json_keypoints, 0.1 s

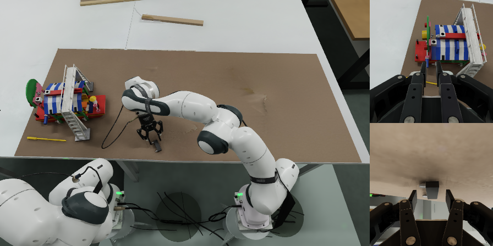R 269 136 25, -64 -31 -71, 42 -91 1, 52. L 233 698 400, 70 6 -71, 12 -99 3, 18. Camera -189 -7 1126, 46 -1 -89, 0 -100 2
{"right": {"points": [345.2, 172.5, 110.4, 253.7, 168.2, 24.9, 284.1, 102.9, 26.0]}, "left": {"points": [148.0, 690.2, 484.7, 235.0, 679.2, 400.5, 230.2, 716.6, 399.2]}}

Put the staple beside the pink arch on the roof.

{"right": {"points": [338.7, 167.6, 105.8, 246.6, 163.3, 21.0, 277.5, 98.5, 21.2]}, "left": {"points": [147.9, 690.1, 484.5, 234.9, 679.3, 400.5, 230.3, 716.5, 399.2]}}
